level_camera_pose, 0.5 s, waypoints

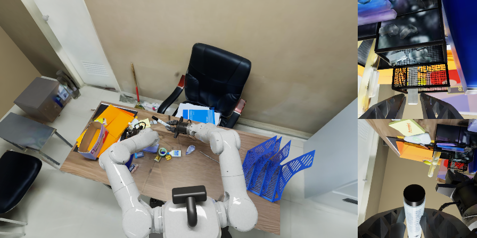R -105 1089 659, -91 25 34, -32 13 -94, 17. L -373 1173 644, -71 57 41, -50 0 -86, 15. Camera 1284, -2 84 54, 100 2 0
R474772415409525534468513406017 L407793411429557541450500414015

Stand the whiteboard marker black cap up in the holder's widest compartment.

R474772415409525534468513406000 L408791410429557541450500414037
